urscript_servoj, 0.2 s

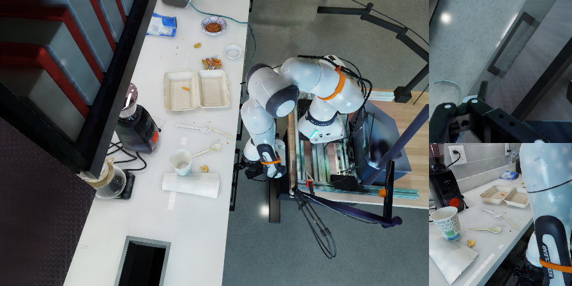R joints 22 57 13 -143 30 209 60, 316 172 -282, 12 0 -99, 86 50 10, 88. Camera 407 732 1114, 5 -45 -89, -100 -9 -1
servoj([0.3828, 1.0000, 0.2273, -2.5001, 0.5281, 3.6545, 1.0458])
rq_move(1)

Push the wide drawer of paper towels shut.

servoj([0.3669, 0.9921, 0.2132, -2.4860, 0.5162, 3.6372, 1.0629])
